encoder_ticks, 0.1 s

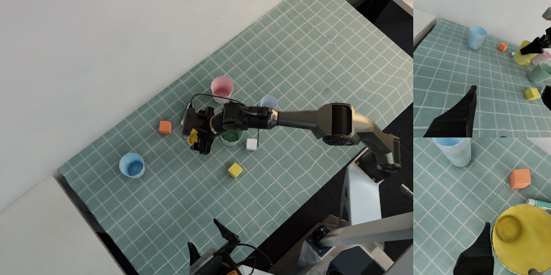R joints 43 130 -117 -1 52 0, 421 92 109, 34 31 -89, 67 -74 0, 72. L joints -1 10 -7 -16 26 -5, 177 264 157, 89 -16 -43, 0 -94 34, 91. Camera 150 282 1161, 22 -19 -96, -65 -76 0
2533,3529,711,2042,2643,2047,72,2036,2162,1972,1870,2344,1986,91

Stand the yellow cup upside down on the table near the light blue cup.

2515,3482,685,2111,2719,2056,32,2038,2235,1927,1800,2380,1972,91
